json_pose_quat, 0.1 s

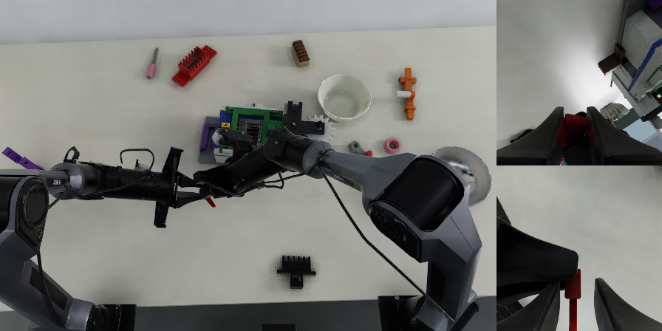R 251 88 80, -6 67 -74, 16 -73 -67, 27. L 258 117 71, 11 -78 -61, 82 -28 51, 17. Camera -17 -1 830, 40 1 -92, -2 -100 -2
{"right": {"position": [0.251, 0.088, 0.080], "rotation": [0.358, -0.930, -0.083, -0.002], "gripper": 0.027}, "left": {"position": [0.258, 0.117, 0.071], "rotation": [0.410, 0.784, 0.438, -0.157], "gripper": 0.017}}

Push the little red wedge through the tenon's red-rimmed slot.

{"right": {"position": [0.249, 0.091, 0.081], "rotation": [0.358, -0.929, -0.087, -0.002], "gripper": 0.000}, "left": {"position": [0.257, 0.117, 0.070], "rotation": [0.410, 0.783, 0.439, -0.159], "gripper": 0.000}}
